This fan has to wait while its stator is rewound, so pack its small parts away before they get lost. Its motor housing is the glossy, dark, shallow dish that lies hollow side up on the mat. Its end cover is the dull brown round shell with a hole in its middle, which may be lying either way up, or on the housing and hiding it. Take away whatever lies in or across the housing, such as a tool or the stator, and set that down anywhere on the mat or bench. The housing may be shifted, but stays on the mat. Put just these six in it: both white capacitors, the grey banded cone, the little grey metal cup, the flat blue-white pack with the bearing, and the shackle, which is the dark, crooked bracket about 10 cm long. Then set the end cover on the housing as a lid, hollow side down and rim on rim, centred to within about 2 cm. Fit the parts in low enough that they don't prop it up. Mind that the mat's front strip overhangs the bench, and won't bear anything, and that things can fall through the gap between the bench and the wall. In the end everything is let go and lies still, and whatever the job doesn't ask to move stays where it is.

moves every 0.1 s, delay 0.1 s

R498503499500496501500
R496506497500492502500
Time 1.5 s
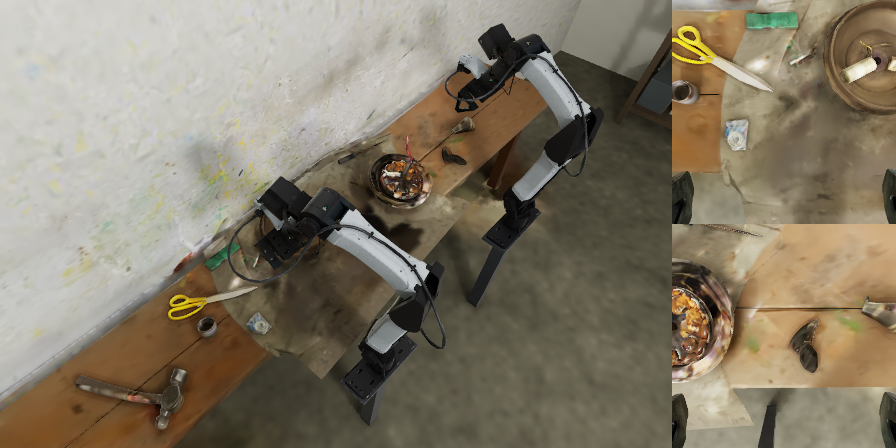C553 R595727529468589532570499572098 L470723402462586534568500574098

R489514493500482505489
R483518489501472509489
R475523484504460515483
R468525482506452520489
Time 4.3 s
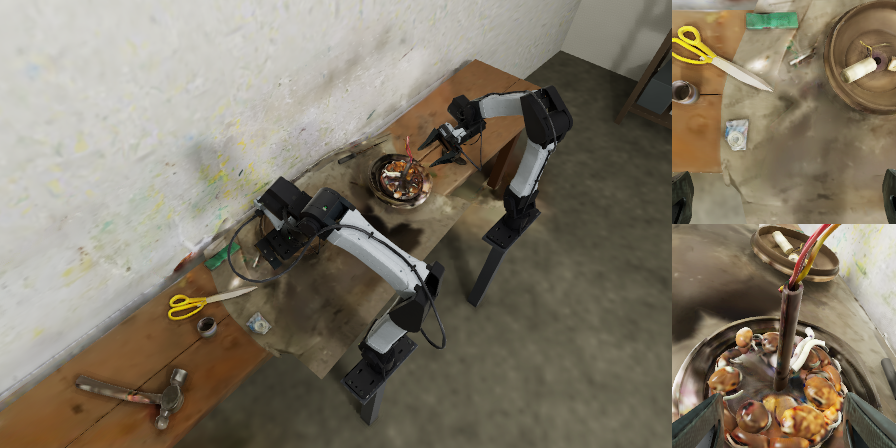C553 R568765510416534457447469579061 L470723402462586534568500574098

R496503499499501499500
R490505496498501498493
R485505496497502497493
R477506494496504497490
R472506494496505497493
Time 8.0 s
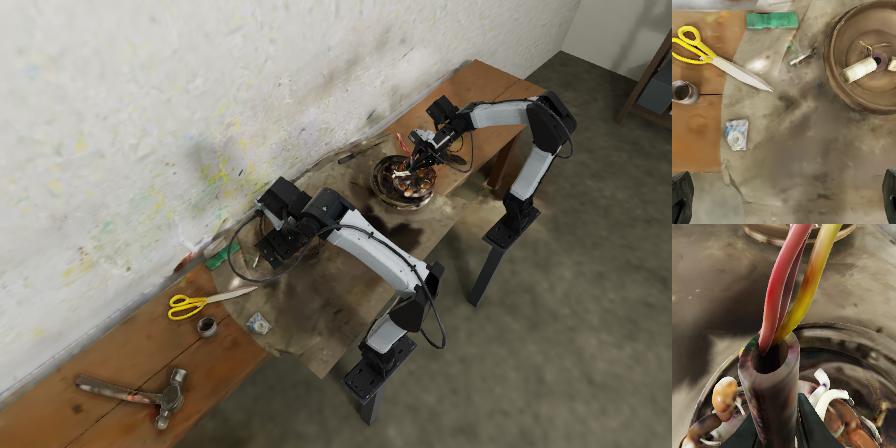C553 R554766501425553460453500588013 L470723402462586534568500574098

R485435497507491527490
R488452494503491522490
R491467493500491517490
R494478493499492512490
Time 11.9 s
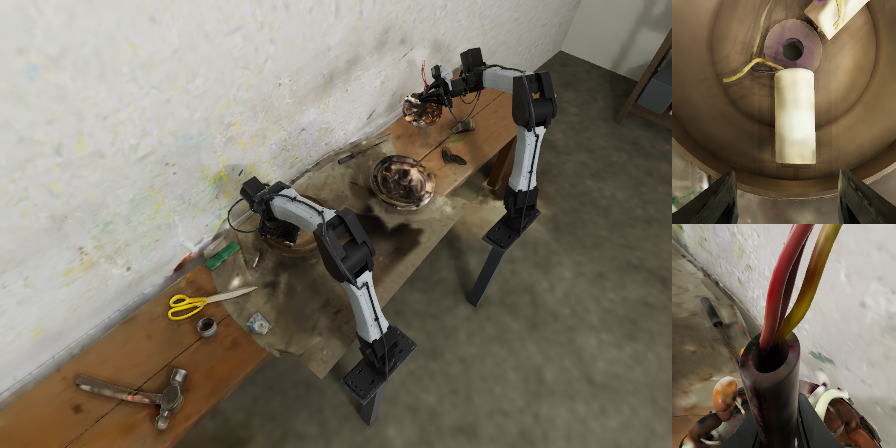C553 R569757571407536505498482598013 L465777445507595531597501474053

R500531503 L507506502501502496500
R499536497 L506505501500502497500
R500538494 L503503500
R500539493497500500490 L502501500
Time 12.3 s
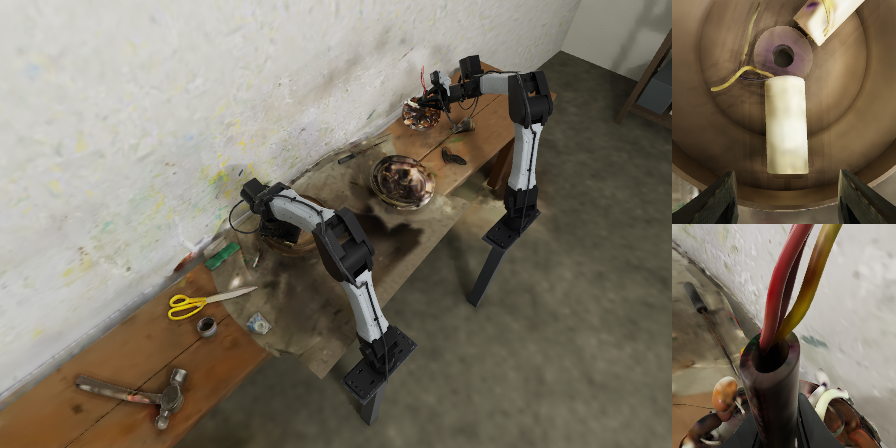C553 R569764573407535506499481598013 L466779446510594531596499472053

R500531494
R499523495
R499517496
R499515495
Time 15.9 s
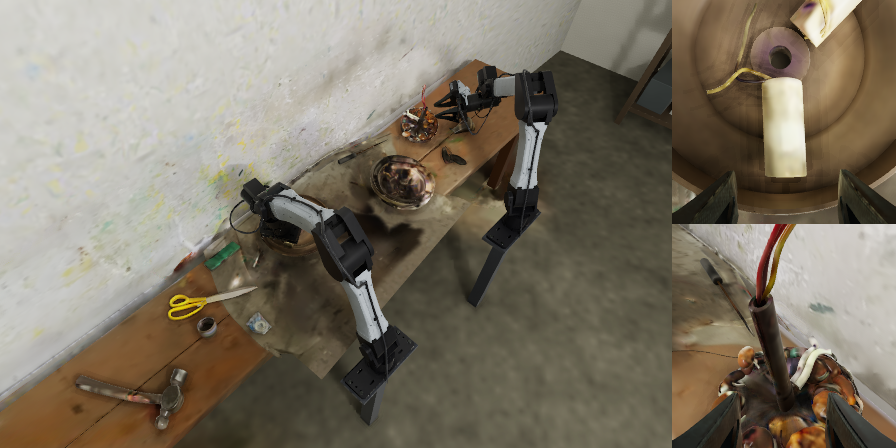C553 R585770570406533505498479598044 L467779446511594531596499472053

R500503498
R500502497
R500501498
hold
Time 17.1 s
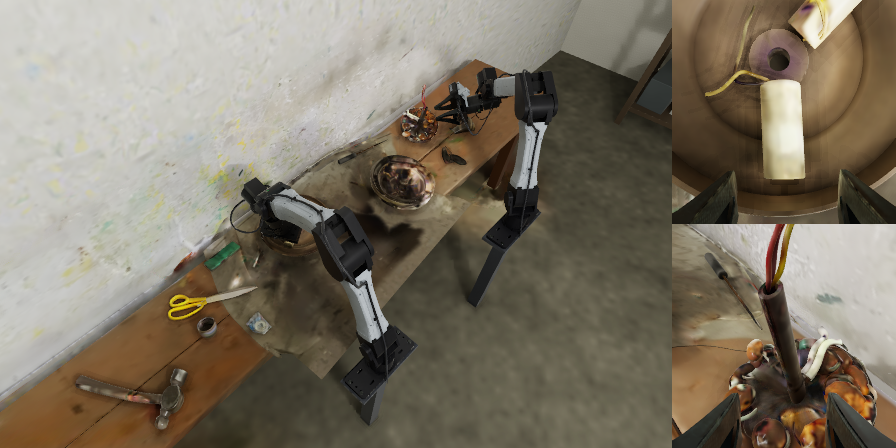C553 R585771569407535504498483599044 L467779447511594531596499471053

R518502509504494480508 L503536516503497498500
R524510508503491472508 L503545509501498497500
R534521504500489462512 L501541504500498497500
R541527500498487455508 L500532503
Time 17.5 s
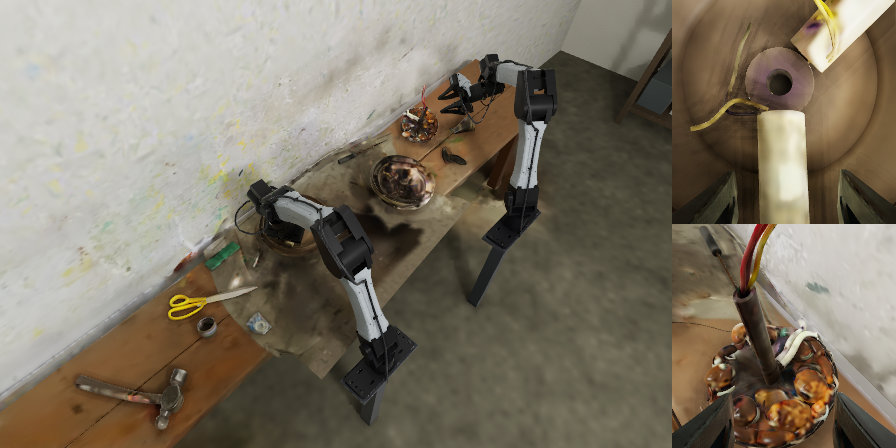C553 R589766574413550504490475596053 L468786450510594533596500472053

R546528497497485450511 L499520503502499498495
R549527495496484447508 L500515502501499498495
R551530494496484447511 L501514500501499497492
R549532492495484447507 L503514499500499497492
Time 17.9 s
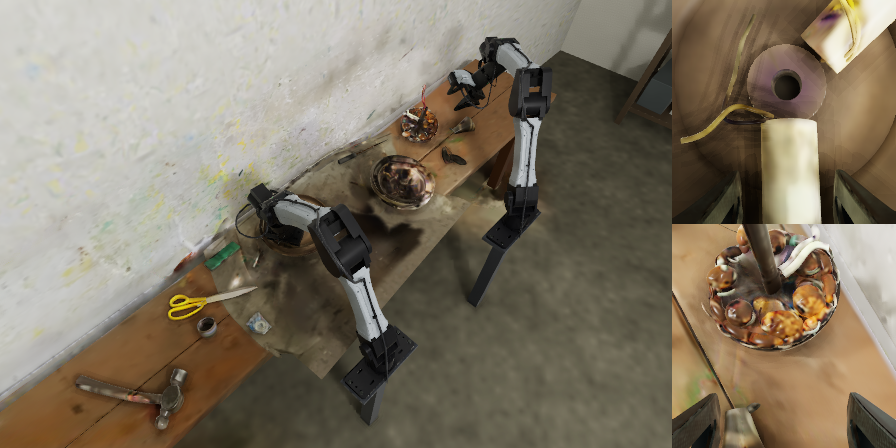C553 R601768580443582502471478593067 L467789451509594534596501473047

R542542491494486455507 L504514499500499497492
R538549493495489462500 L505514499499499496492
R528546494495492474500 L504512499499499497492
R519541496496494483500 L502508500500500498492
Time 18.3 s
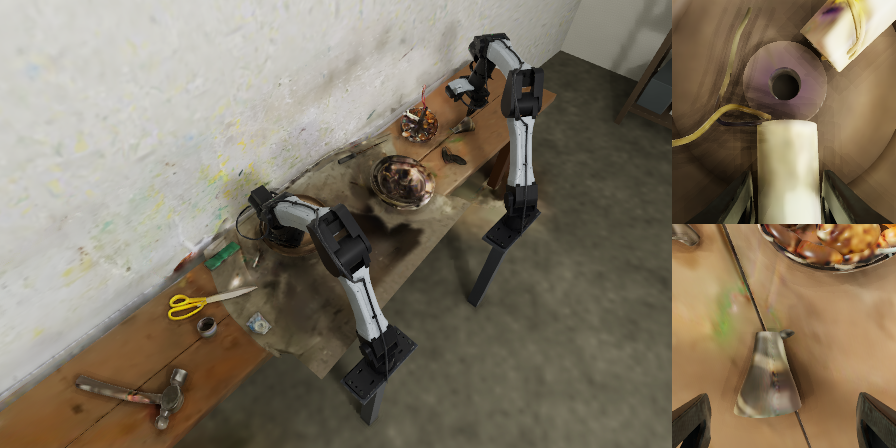C553 R611776578479598496456494589074 L468791451509594534596500473035

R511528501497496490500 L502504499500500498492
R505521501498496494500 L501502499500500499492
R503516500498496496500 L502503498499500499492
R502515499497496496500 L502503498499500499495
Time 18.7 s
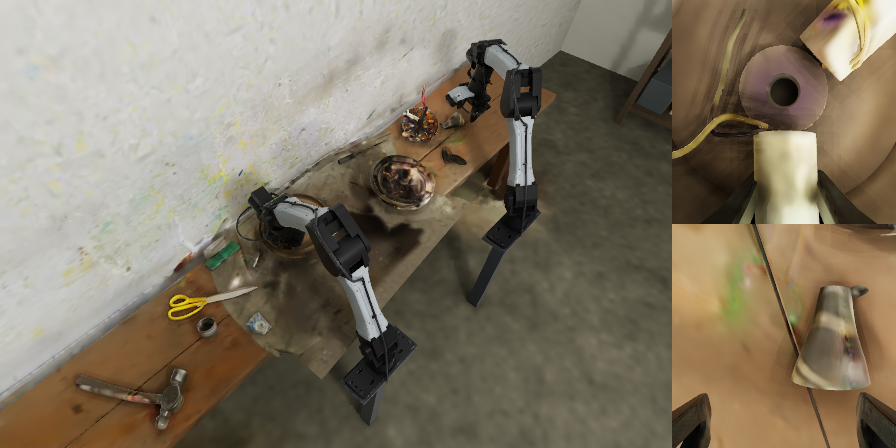C553 R614781578487599495454498589074 L468792452510593535596499473027

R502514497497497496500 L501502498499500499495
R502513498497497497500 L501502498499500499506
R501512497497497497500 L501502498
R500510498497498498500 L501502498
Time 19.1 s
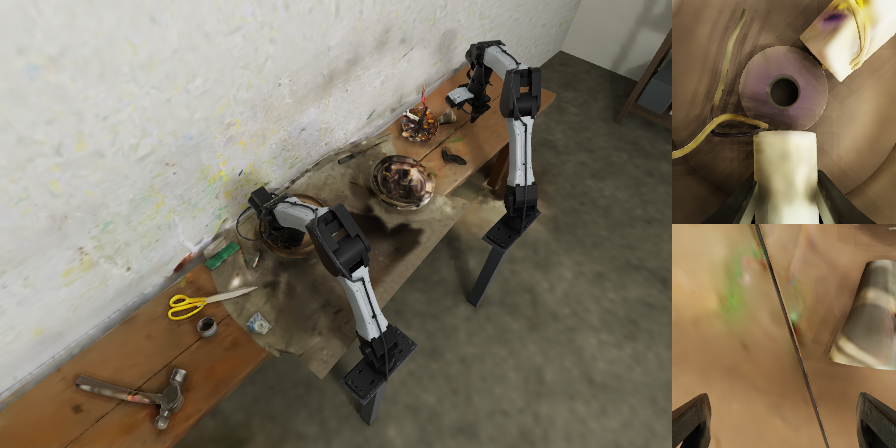C553 R614783579489599495453499588074 L468792452510593535596499473027

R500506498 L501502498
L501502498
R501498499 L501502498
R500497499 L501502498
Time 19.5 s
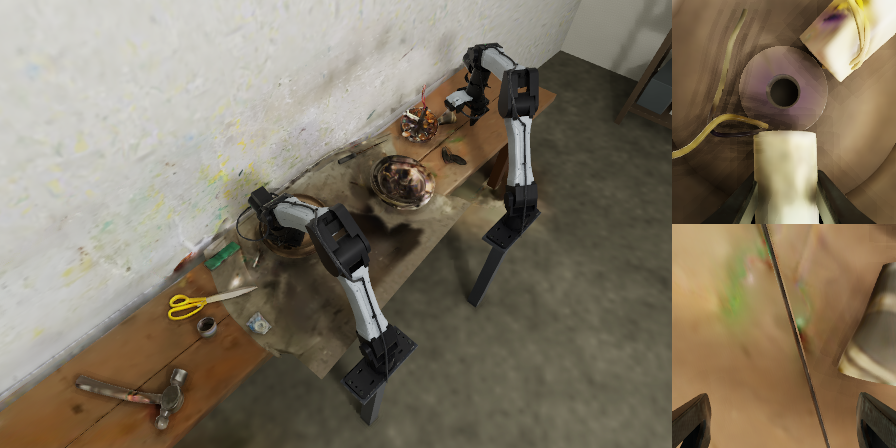C553 R614785578491599492451502587074 L468792452510593535596499473027

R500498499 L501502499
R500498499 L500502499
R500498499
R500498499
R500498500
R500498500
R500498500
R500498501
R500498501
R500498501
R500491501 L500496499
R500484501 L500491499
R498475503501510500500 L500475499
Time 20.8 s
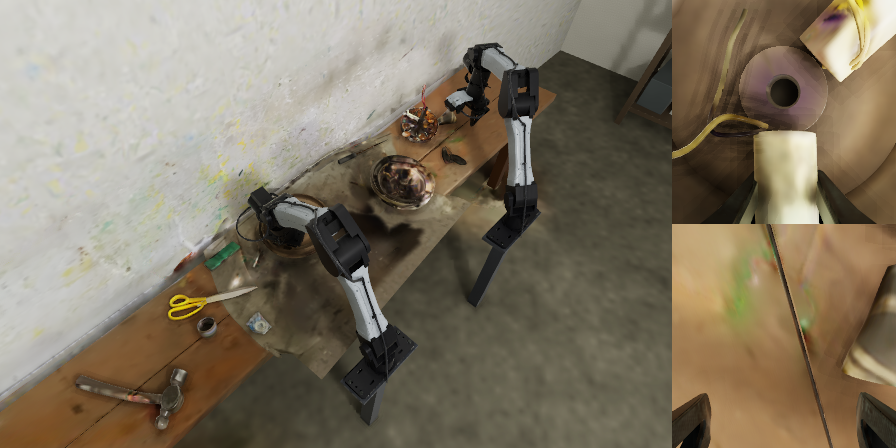C553 R615784578491599492451503587074 L468792452511593535596499473027

R496470504500519500500 L500459499
R494475503499534499500 L509445506
R492482502497544498500 L516435514502500503500
R490493500495552498500 L537444527502500505500
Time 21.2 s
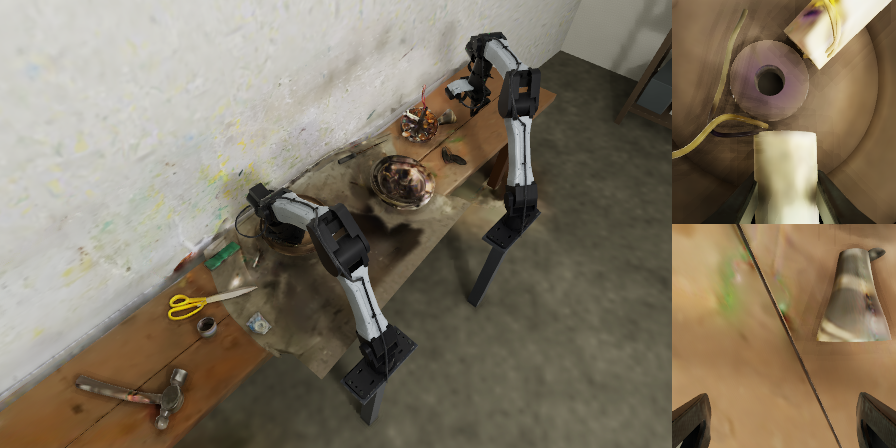C553 R614775580490599497468500595074 L470787451515594531596494474027

R489497502496556498500 L557452537503500506500
R490502505497559498500 L569460543503499506500
R491503507497560497500 L569462546505497507500
R491503509499561497500 L565465546506494507500
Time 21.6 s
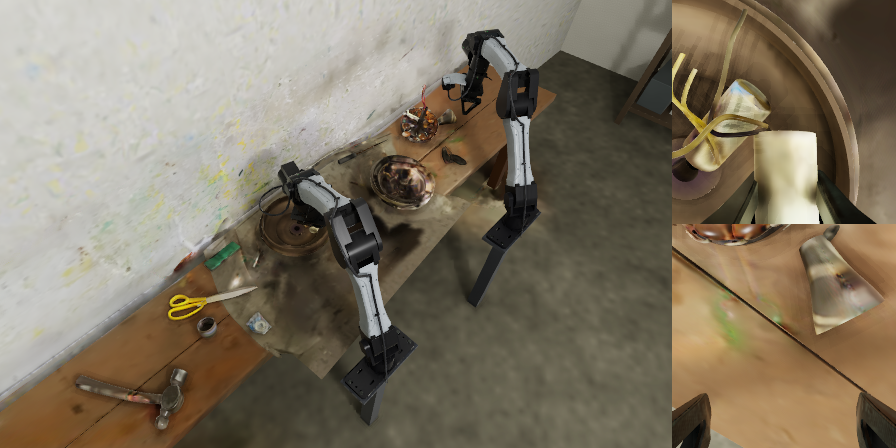C553 R611773579491600497525505597074 L494783462517596524594492468027

R490503511500561498500 L563464549508493506500
R490504512500561498500 L562464553511491505500
R490504514501561499500 L564469555511490504500
R490504515501561499500 L564475555511489503500
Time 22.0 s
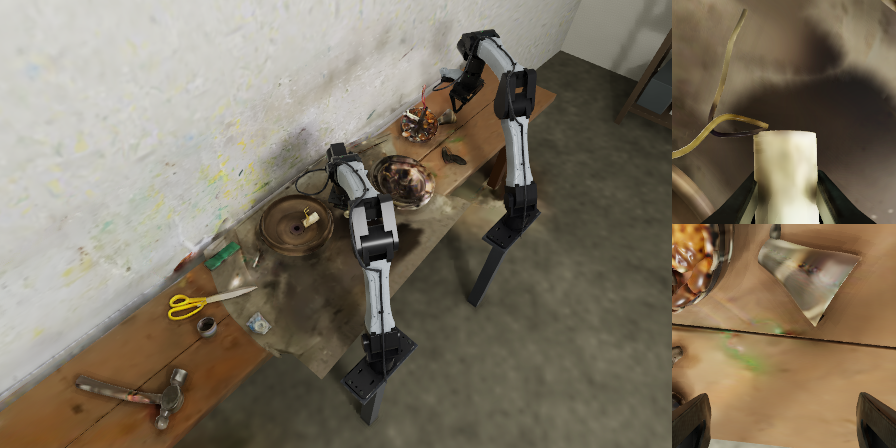C553 R608773580493600499568506573074 L515780473514596524594494468027

R490504515502561499500 L564476557513488502500
R489505515502561500500 L564473558515487501500
R490505515502561500500 L565470559517486501500
R490505516503562500500 L565469559518486500500
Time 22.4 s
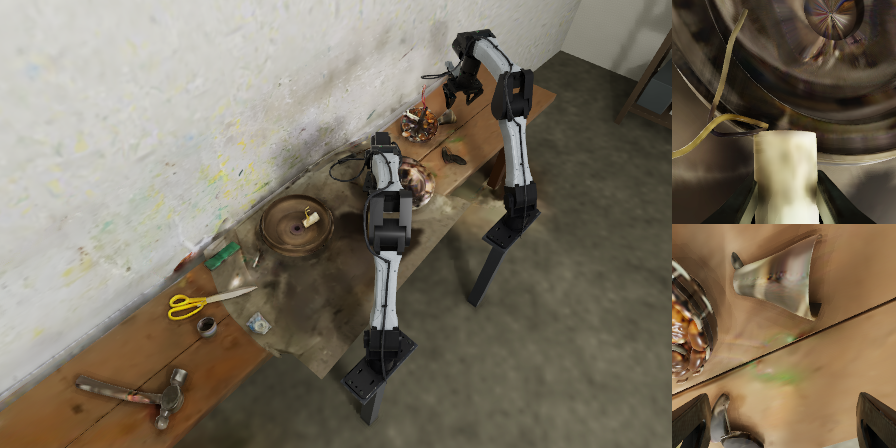C553 R605772581494600501597505525074 L539782486512596526596496472027

R490505517503562500500 L565470557517486499500
R490506516503561501500 L549484546512488500500
R490506516503561501500 L532498535507489501500
R492510515503561500500 L512511518501491503500
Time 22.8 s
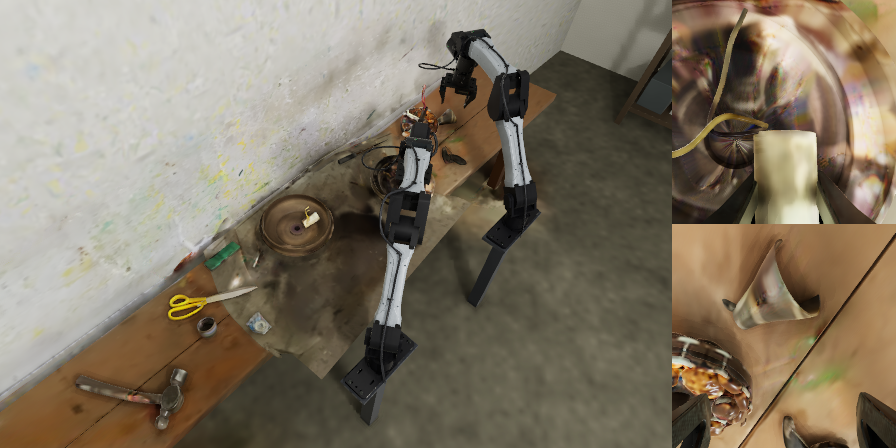C553 R602773583496600504595505469074 L563784501511593535597497478027

R492513515503561500500 L497516511499492504500
R493522513502554499500 L494506508502494503500
R494528514502548498500 L495495509506496502500
R497531513502534498500 L496493509506497502500
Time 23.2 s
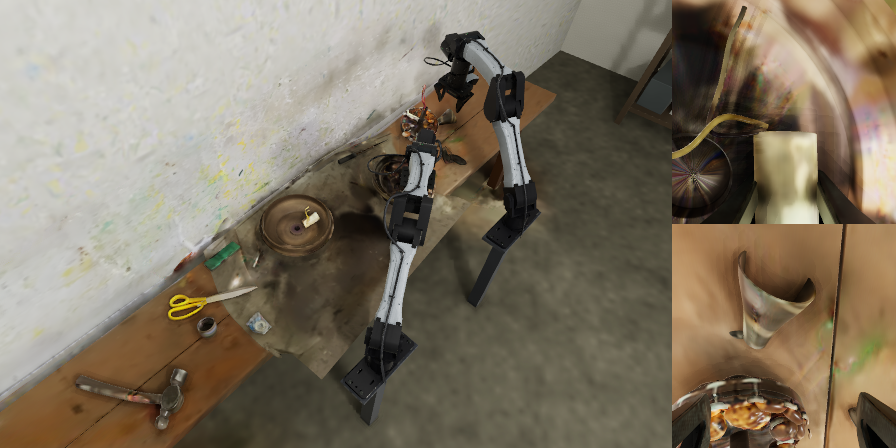C553 R599775584498600504566505425074 L565794502508595530598498483027

R499533511501522497500 L495492508506497502500
R501525509501512497500 L495491508505497502514
R501517510503507497500 L495491507504497502512
R501511509503504497500 L496490507504498502507
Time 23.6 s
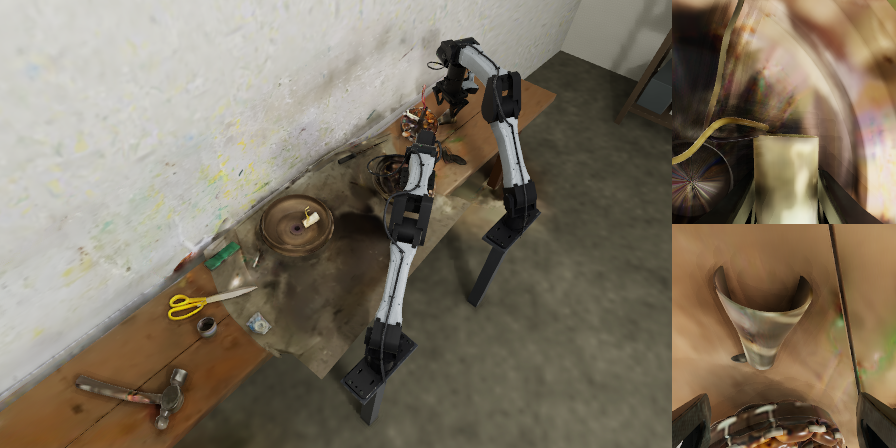C553 R598782585499600503548503412074 L564795503507594532599498483035

R501510507503503497500 L497491505503498502500
R501507507503502497500 L498491505503499501500
R501508507502501497500 L499491505503499501500
R501505506502501498500 L499491504503499501500
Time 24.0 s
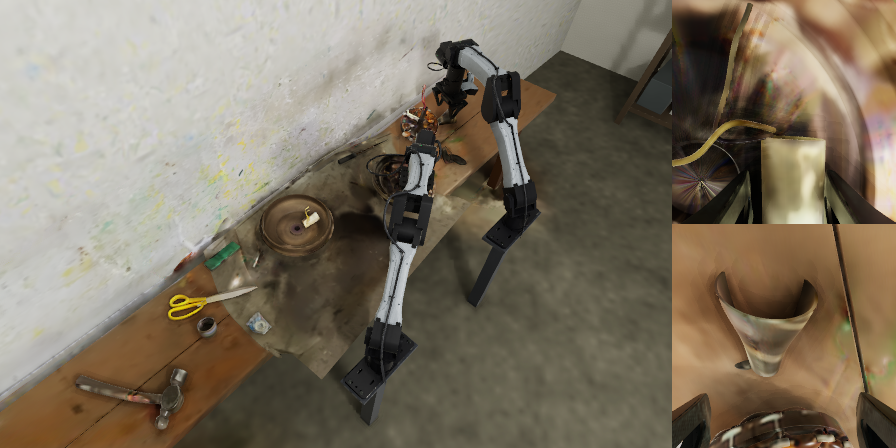C553 R598783586500600505546504411074 L564794503506594533599499484039

R501505504 L499492504503499501500
R501503503 L499494503
R500502501 L500494503
R500502500 L499494503
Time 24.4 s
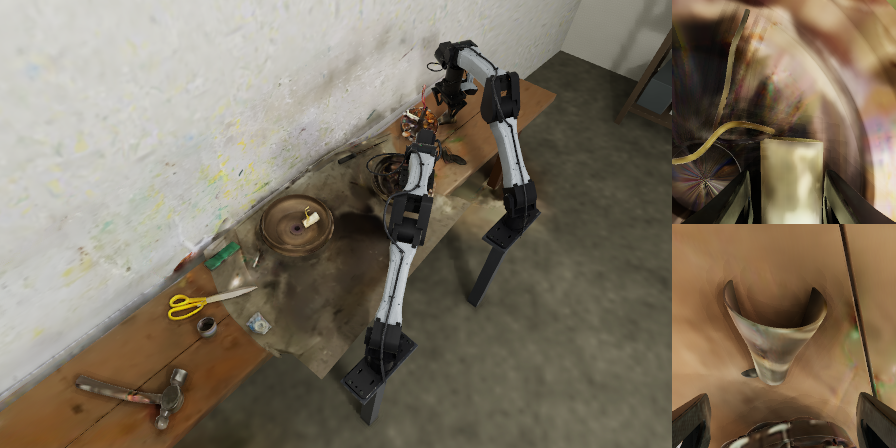C553 R598784587502600507545505411074 L564794503506594533599499485039

R500502499 L499494503
R500502498 L500495503
L501495502
L501495502
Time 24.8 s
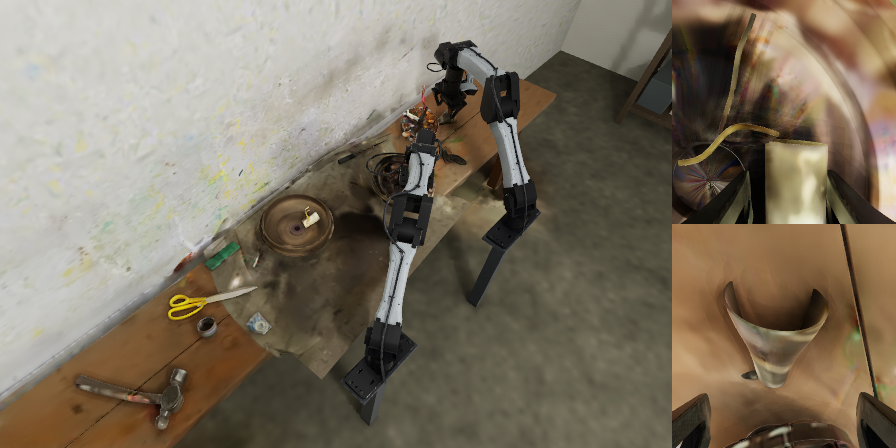C553 R599784587502600506545505411074 L563794504504594534599501485039

L501495501
L501495501
L501496501
L501496501
L501496501
L501496501
L501496501
L501496501
L501496501
L501497500
L501497500
L501497500
L501497500
L501497500
L501497500
L501497500
L501497500
L500497500
L500498500
hold
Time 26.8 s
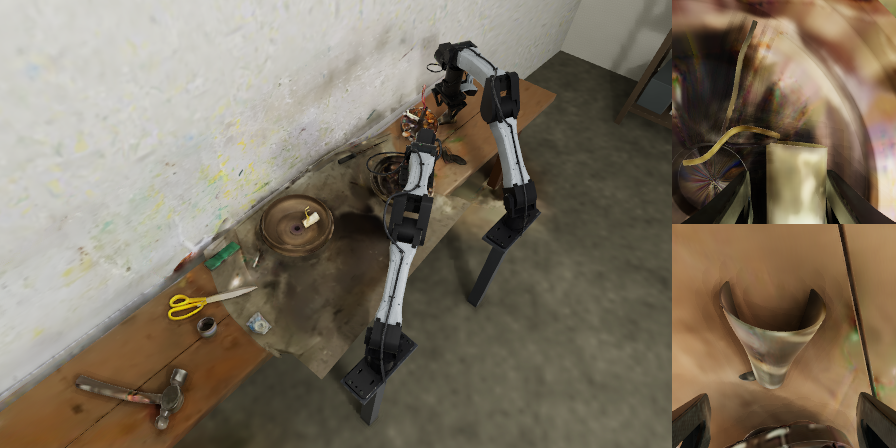C553 R599785587502600506545504411074 L563793504504594535599501486039

hold
L500502499
L500502499
hold
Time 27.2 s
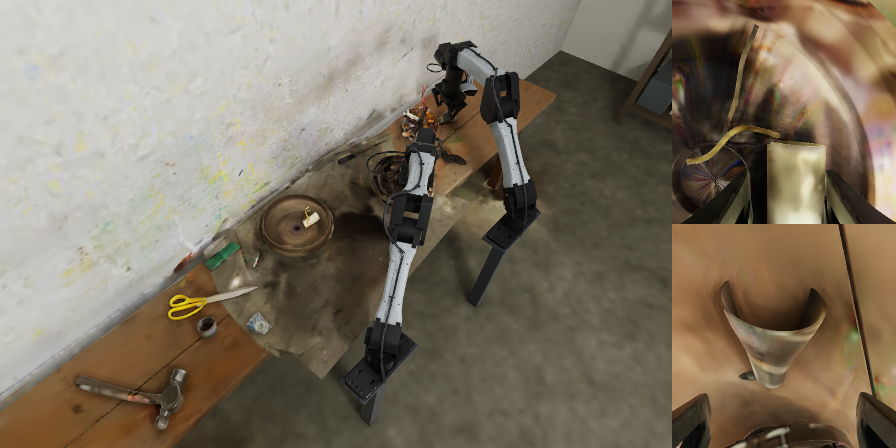C553 R599785587502600506545504411074 L563792504504594535599501486039

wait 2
R502500503500500499500 L500495500501500499500
R504502506500501498500 L500489500502500499500
R505512508499501497500 L500470501506500498500
R507525511498502496500 L501453503509500498500
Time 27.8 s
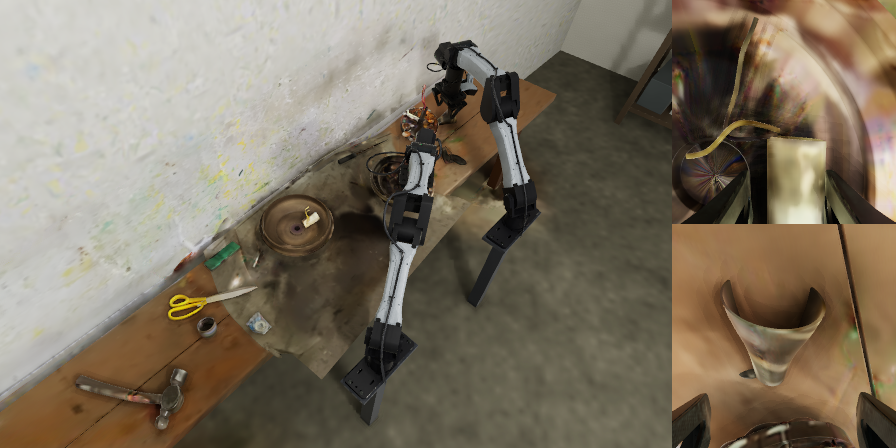C553 R598784587502600506545505411074 L563792504504594535599501486039

R508540507496502495500 L493443500510503498500
R508546505495502495500 L484442496510506498500
R507538505498501496500 L462463485503513501505
R507530505499501497500 L442482479498518505505
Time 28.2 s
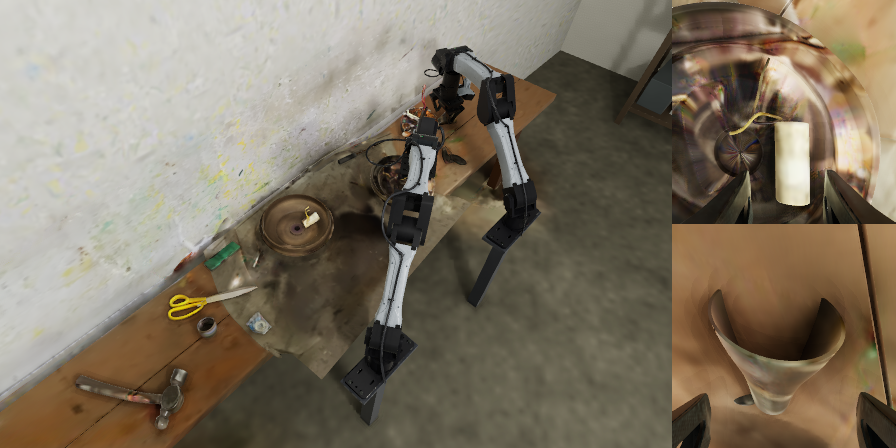C553 R598792588503600502545501411074 L561775502508590543598500482039

R507520506500502497495 L427499474493522507507
R507514507501502497495 L424508469490526508500
R507512505501501497492 L428509464490529507505
R507511505500501497492 L432506460490531506500
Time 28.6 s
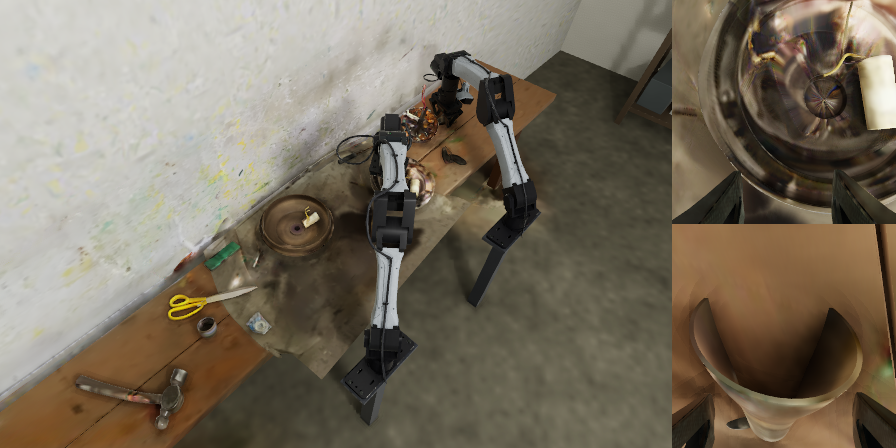C553 R598796589504600502545500411070 L537771495509592538594504467047

R507511503500502497492 L434503458492531504500
R507509504500502497492 L434501459493531502500
R505508503500501498492 L435503458494530500500
R504506502500501499492 L436504458495530497500
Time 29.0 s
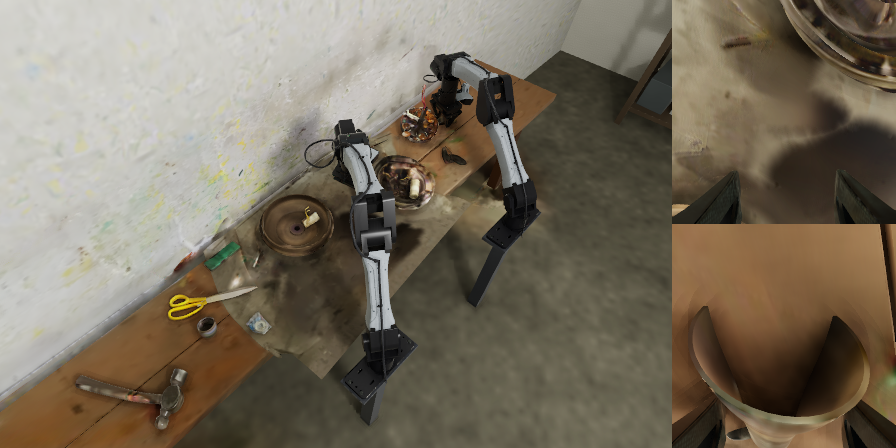C553 R599798589506600502545499411057 L509771483513595528582505443049

R502502502500501500492 L437502460497529495500
R502502501500501500492 L438502462498529494500
R502502500499500500492 L450518467496526493500
R502501500499500500492 L463535469493523491500
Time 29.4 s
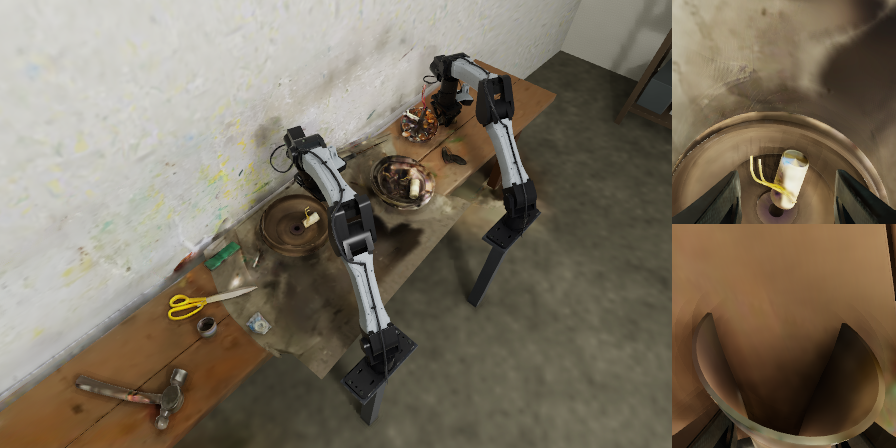C553 R599798589506600503545500411048 L483766473517594528569509428049

R501501500499500500495 L486542478492518491500
R501501499499500500495 L501539486493513491500
R501501499499500500506 L509527493496509493500
R501501498 L511521496496506493500
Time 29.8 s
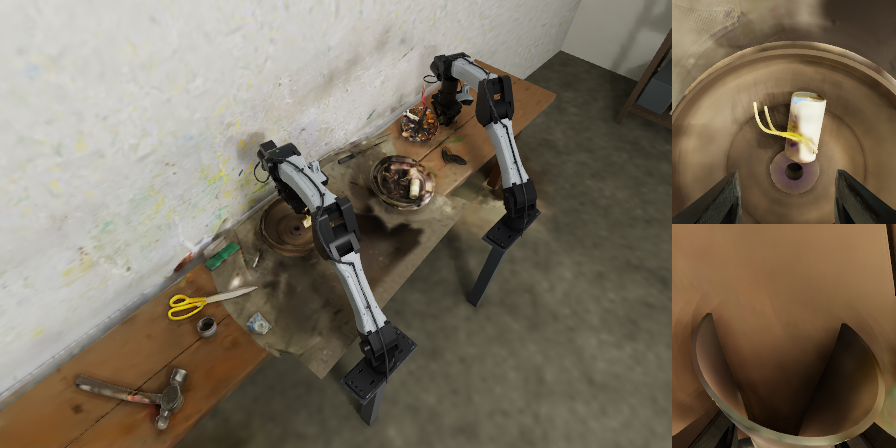C553 R599798590506600503545500410048 L477773468522595522560504420049

R501501499 L508517498497503494500
R500501498 L507514499497502494500
R500501498 L507514499497502494500
L508514498497502494500
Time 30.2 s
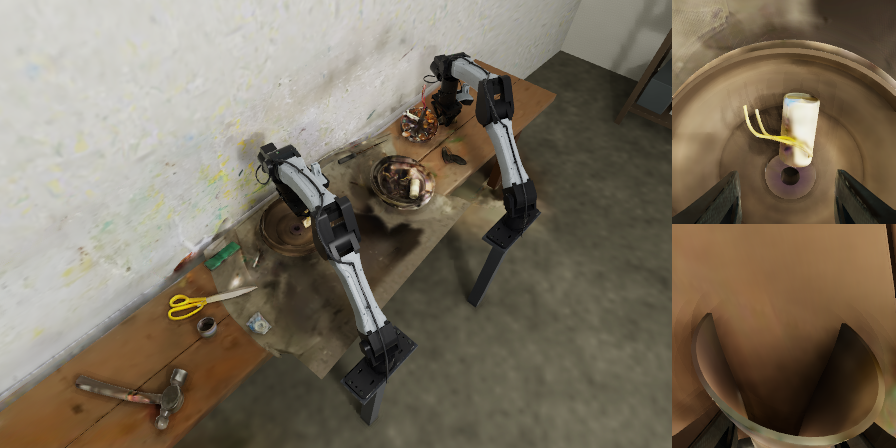C553 R599798590506600503544500410048 L478775468523595521558504418049

L507513498497501494500
L505511498497501495500
L504507497497500497500
L502502498
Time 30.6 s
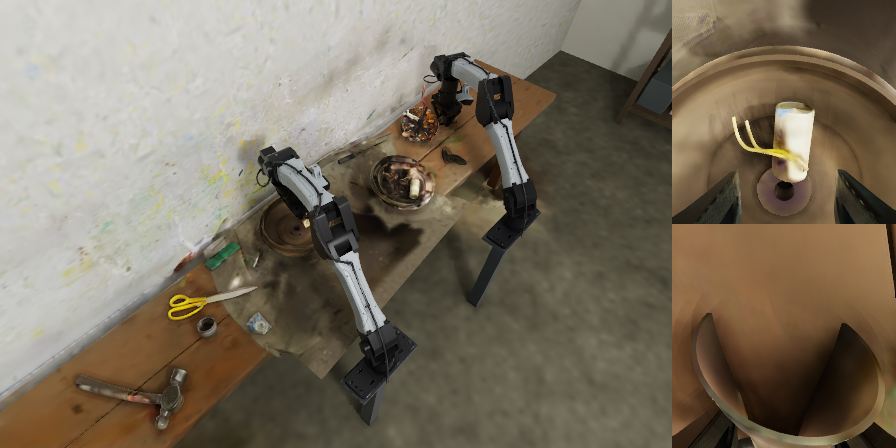C553 R599798590506600503544500410048 L479778467528594518557499418049

L500496499
L500496500
L499496501
L499496501
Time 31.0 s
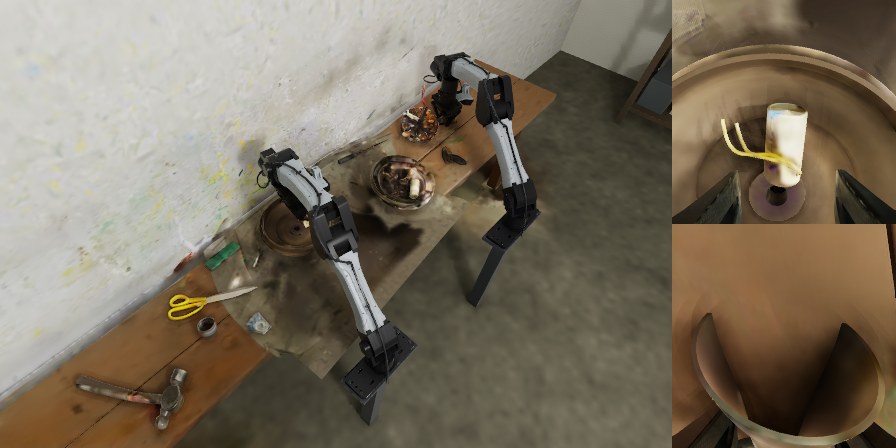C553 R599798590506600503544500410048 L480779467529594517557497418049

L499496501
L499497501
L500498500
hold
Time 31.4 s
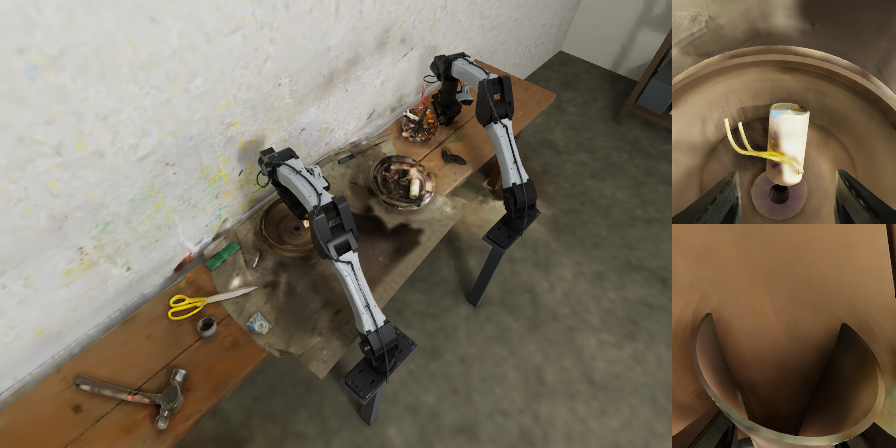C553 R599798590506600503544500410048 L479778467529594518557498418049

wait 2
R500496499 L503503501501501499500
R500491499 L506506503502502497500
R500475499502500500500 L512516507504505494495
R499460501506500502500 L517524511506507491495
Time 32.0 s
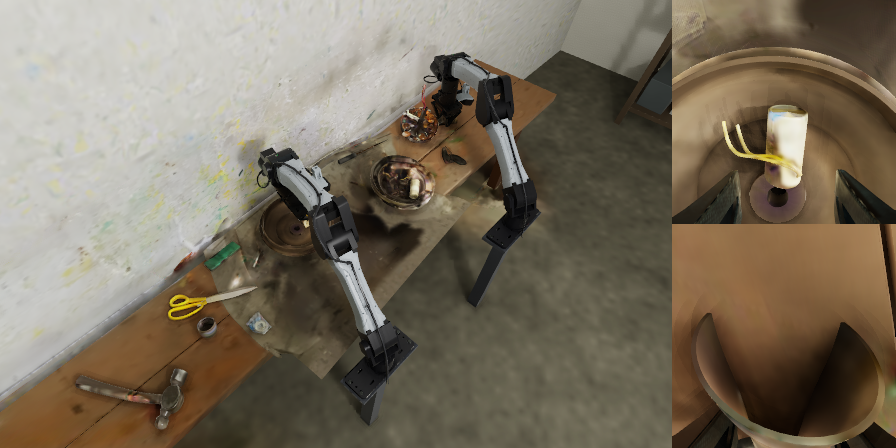C553 R600798589506600501544498410048 L480779467530594518557497418048

R498435504512500504500 L514532510506507493500
R496410507518500505500 L509536509505505495500
R499402499520499506500 L503533507504503497500
R502406491520499506500 L500526507504502499500
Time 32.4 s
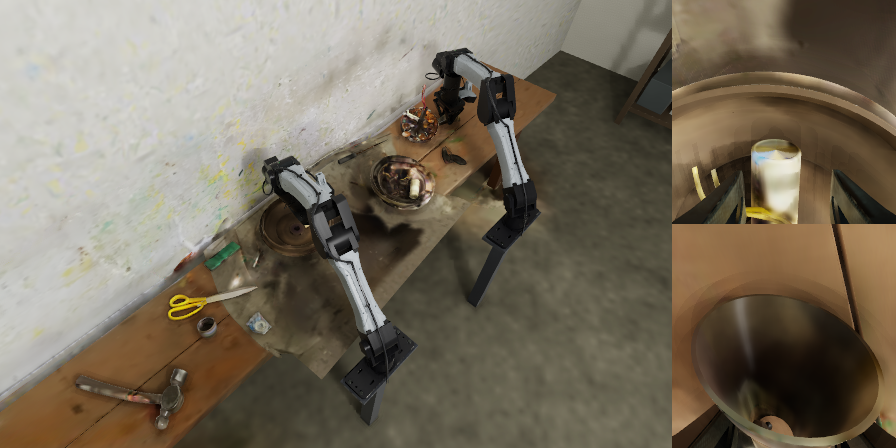C553 R601790587506600502544499410048 L484787468537591519553496415045

R507431470515499505500 L499519506503502499495
R510455457512498503500 L500515504502502499495
R502472444509493502500 L500512502501502499492
R491475442510488503500 L501512501500502499492
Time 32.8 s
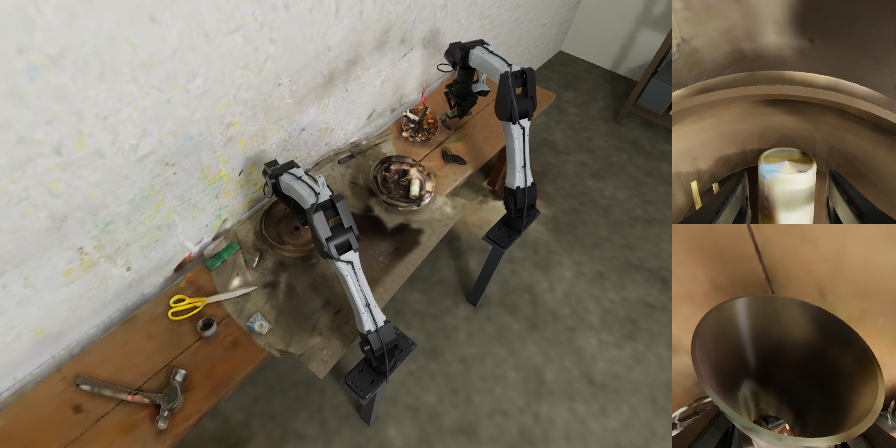C553 R607776568506600503544500410048 L484789470536591521552499415038

R472473443512481504500 L501513500500501498492
R459473443512476505500 L501513500500501498492
R448475446511473505500 L501512499499501498492
R444478447509472504500 L501509499499501499492
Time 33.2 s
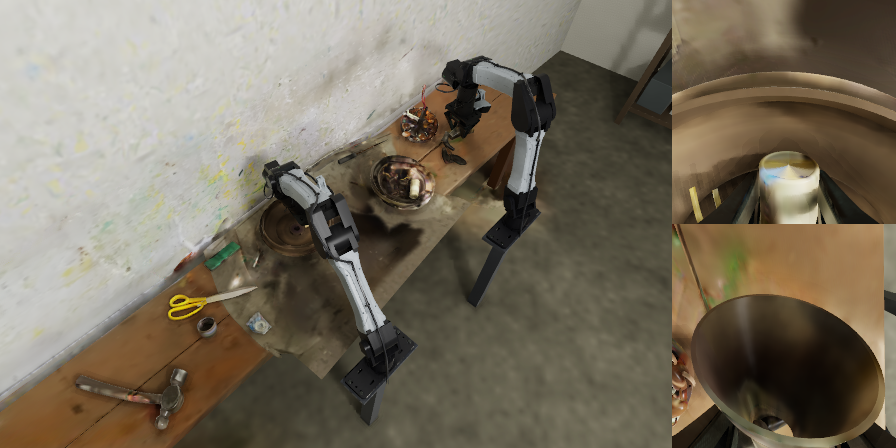C553 R601774546505600503560499420048 L484791470537590521551499414027

R437480451507472504500 L500504499499500500492
R433481453506472504500 L500503499499500500495
R429481458505474504500 L499503498499500500495
R425481462504475504500 L499503498499500500506
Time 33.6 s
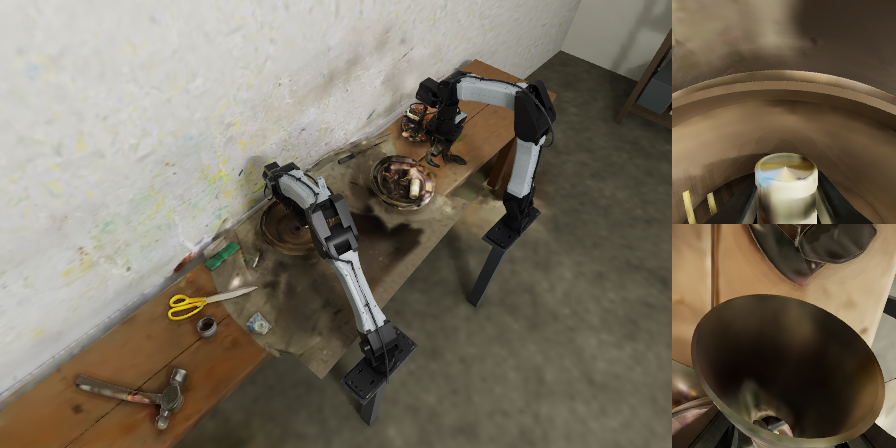C553 R582773527505600504583498444048 L484792470538590521551499414026

R419482469504476504500 L500503499
R418484469503476503500 L500503499
R426490472502479503500 L500503499
R435496474502480503500 L500503499
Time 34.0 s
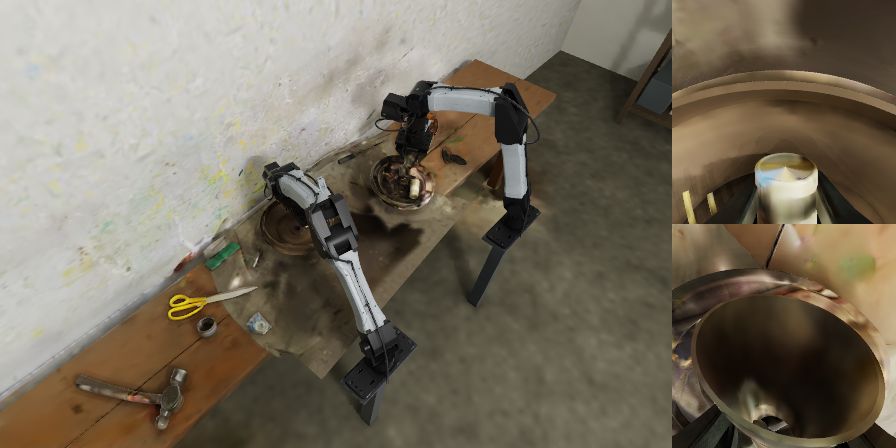C553 R556773515505600505595497469048 L484792470538590521551499414026

R459514483502486503500 L500503499
R474528491502491504500 L500503499
R485533498502495505500 L500503499
R484534501503496507500 L500503499
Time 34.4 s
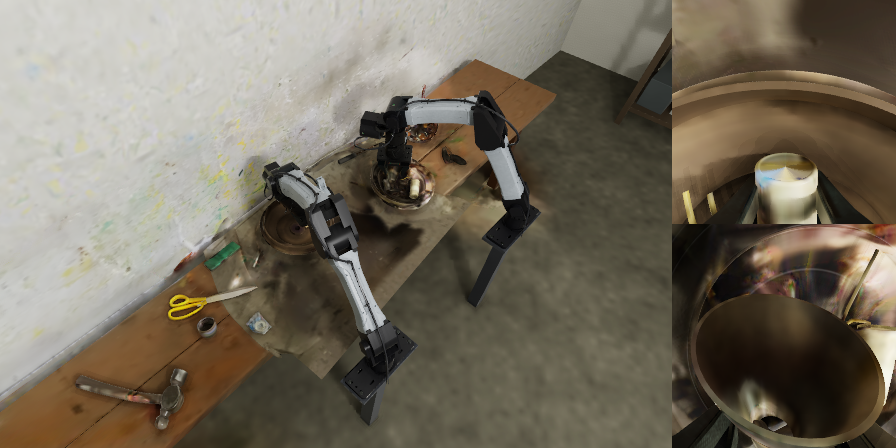C553 R547782508509600503598492482048 L484792470538590521551499414026

R481524504504497509500 L500503499
R479514505504498511500 L500503499
R478501506504498511500 L500503499
R480497505504498510500 L500503499
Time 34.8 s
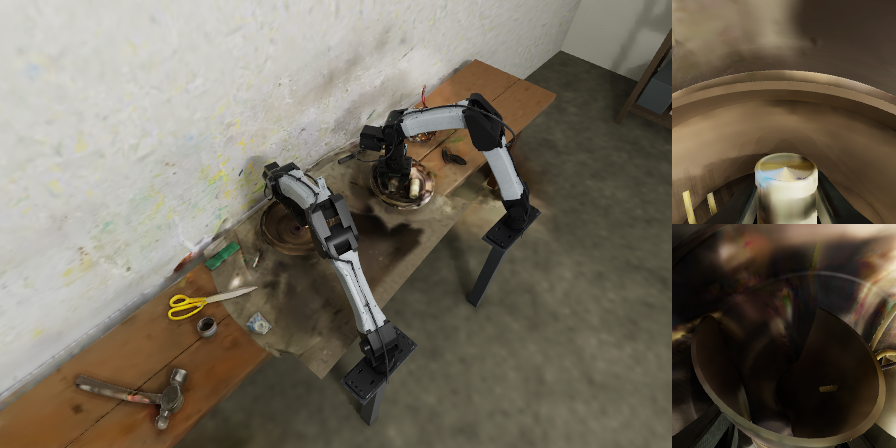C553 R548792507511599503598490483048 L484792470538590521551499414026

R480496505504498510514 L499503499
R480497505504498510512 L500502499
R479497505504498510508 L500502499
R476497506504498511500 L500502499
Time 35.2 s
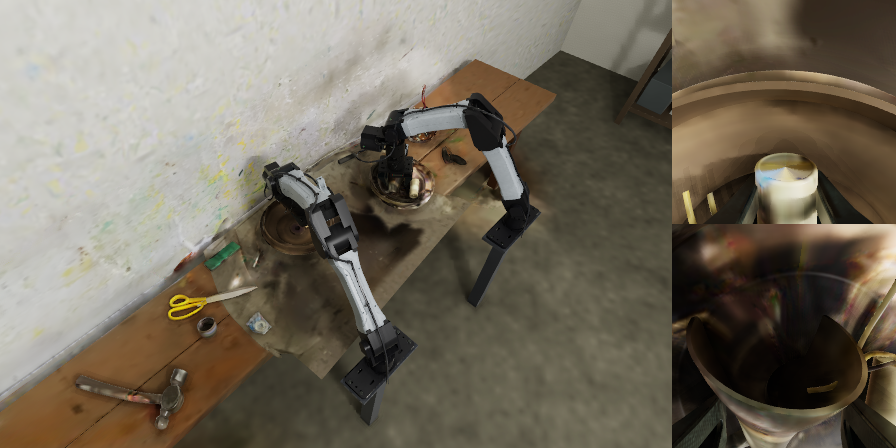C553 R549792507512599503598488483059 L484792470538590521551499414026

R476497506504498511500 L500502499
R476497506504498511500 L500503499
R476497506504498511500 L500502499
R476497506504498511500 L500502499
R476497506504498511500 L500502499
R476497506504498511500 L500503499
R476497506504498511500 L499502499
R476497506504498511500 L499502499
R476497506504498511500 L500502499
R476497506504498511500 L500502499
R476497506504498511500 L500502499
R476497506504498511500 L500502499
R476497506504498511500 L500502499
R476497506504498511500 L500502499
R476497506504498511500 L500502499
R500500500500500500500 L500500500
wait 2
R497500499
R497500499
R497500499
R497494499 L500495500
R497487499 L500489500
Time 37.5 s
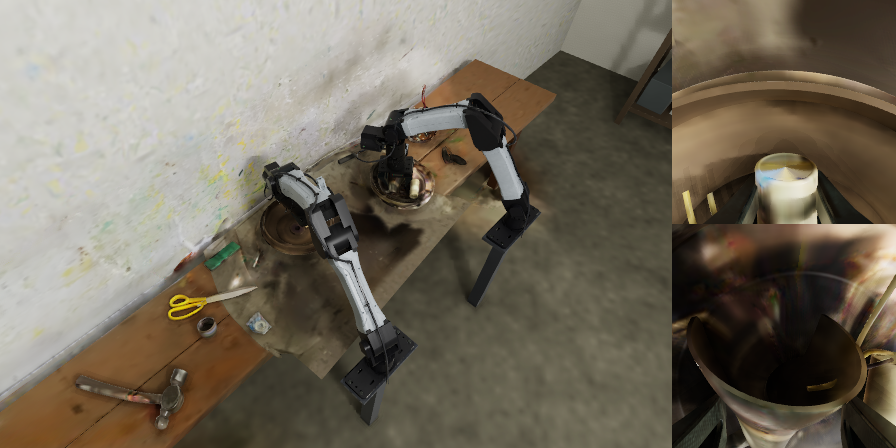C553 R549792507513599502598488483059 L484792470538590521551499414026

R497467499 L500473500
R495447500501499503500 L500457500
R501436506501493507500 L510443505501497502500
R514435511501486509500 L520433510502494503500
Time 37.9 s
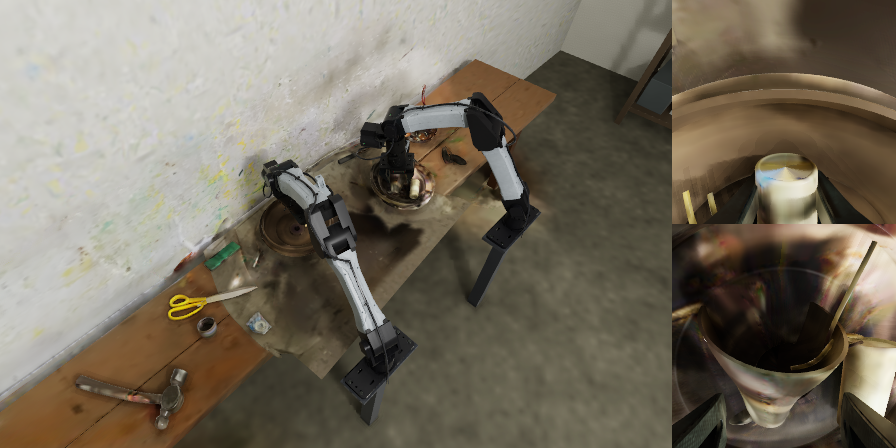C553 R550786507515599501597485483059 L484790471539590519551496414026

R536450517500475512500 L545443520500487504500
R547460522499466516500 L563451531499481507500
R550472525500460518500 L574456539501475508500
R541479529502455522500 L578456548504471508500
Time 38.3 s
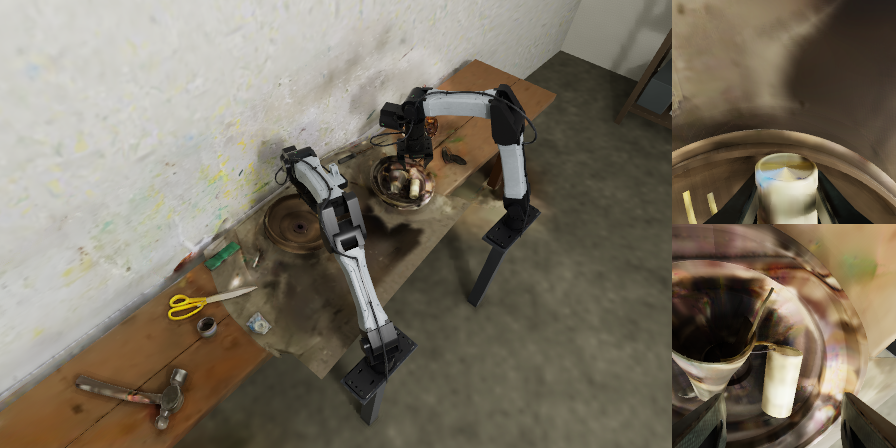C553 R565776512512599499599489501059 L498785476534593514557491418026

R535484531506453523500 L572458551508466507500
R533484532509452522500 L564460552510462505500
R532483533514452522500 L560459555514459502500
R532482534517453521500 L560459558518457500500
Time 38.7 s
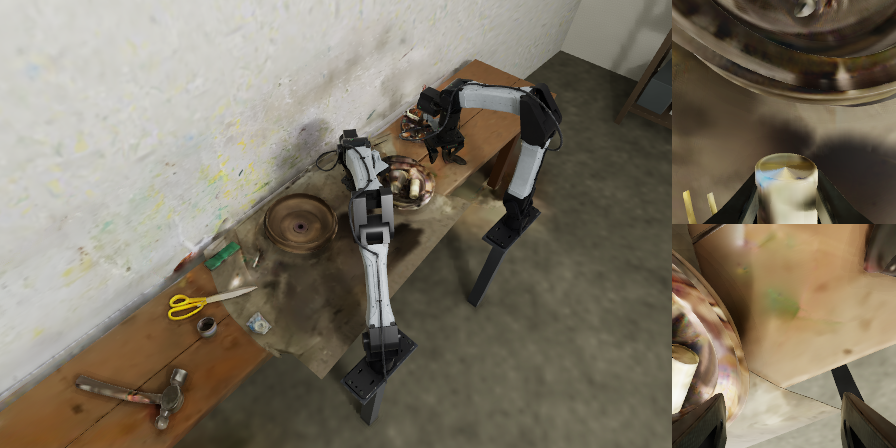C553 R587776521497600497592504540059 L530784489523596518576494436026

R534482534521454519500 L561461561521457497500
R533482536524455518500 L565466561522457494500
R528487535525457517500 L554477555520462494500
R524493533525460515500 L541483549517466494500
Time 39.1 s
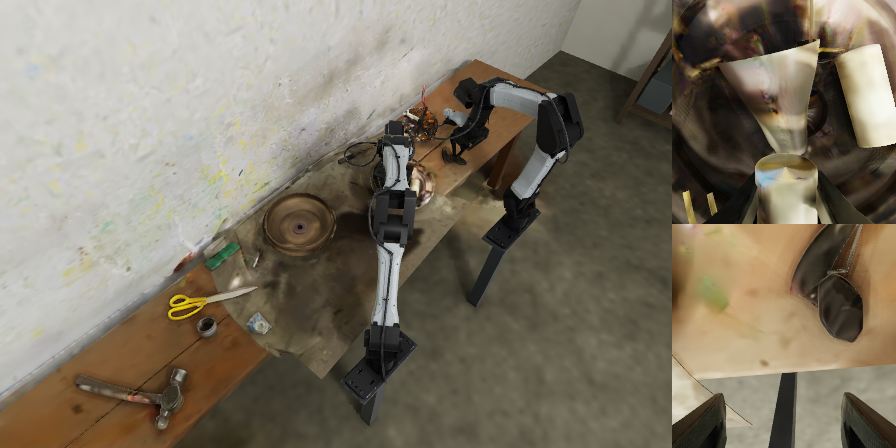C553 R603776528486599503576509564059 L550783500515593532592500460026

R511509527522467513500 L518492536512474496500
R500522523520474511500 L499497527509481498500
R490520521518481509500 L491494519508487499500
R485511522516487508500 L491498515507491500500
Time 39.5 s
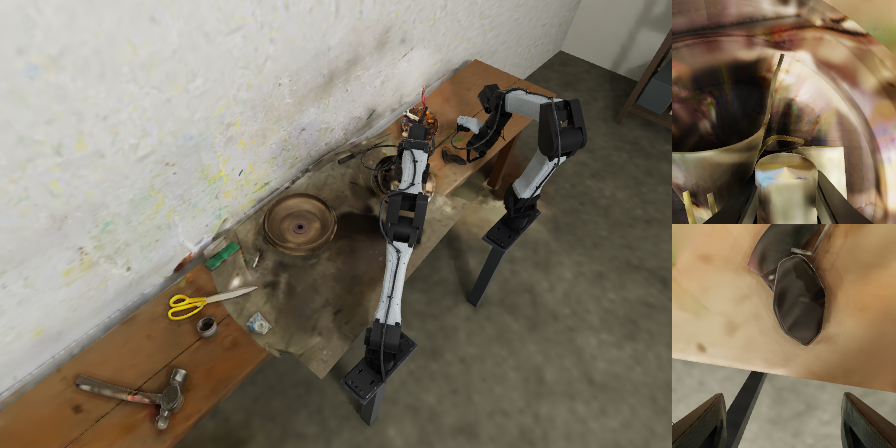C553 R612785530478597505558509581059 L560788507510592539598499478026

R484497525516492508500 L493499512506493500500
R485490524514494507500 L494497509504495500500
R487486520512496507500 L496493506503496499514
R488486517511496506500 L497483508505497499510
